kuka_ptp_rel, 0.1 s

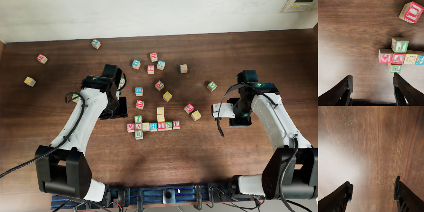R joints -4 89 63 -65 0 -90, 268 -259 107, -1 0 -100, 100 -4 -1, 58. L joints -13 95 76 -70 0 -17, 292 185 133, 0 0 -100, 10 -100 0, 55. Camera 22 31 908, 36 -1 -93, -4 -100 -1

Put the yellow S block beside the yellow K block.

R: GRIP(58.9)
L: PTP_REL {A1 2.64, A2 -1.14, A3 -1.45, A4 0.33, A5 0.12, A6 2.41}
L: GRIP(60.4)
